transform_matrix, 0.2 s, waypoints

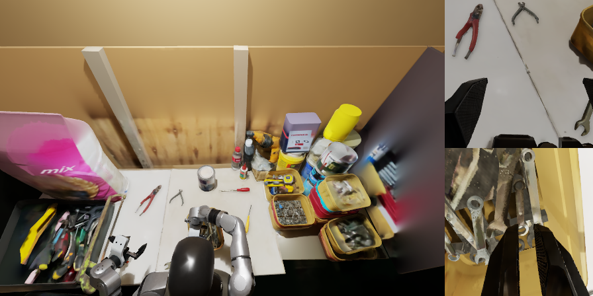R 253 57 73, -4 7 -100, 2 100 7, 11. L 160 291 187, 76 -27 -59, -31 -95 4, 82. Camera -50 -61 1051, 66 0 -75, 3 -100 2
right matrix: -0.999 0.021 -0.041 0.253 0.019 0.998 0.066 0.057 0.043 0.065 -0.997 0.073; gripper: 0.011
left matrix: 0.570 -0.309 0.761 0.160 -0.151 -0.950 -0.272 0.291 0.808 0.040 -0.588 0.187; gripper: 0.082

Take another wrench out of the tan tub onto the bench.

right matrix: -1.000 0.003 -0.025 0.254 0.002 0.999 0.054 0.054 0.026 0.054 -0.998 0.064
left matrix: 0.570 -0.309 0.761 0.160 -0.151 -0.950 -0.272 0.291 0.807 0.040 -0.589 0.187
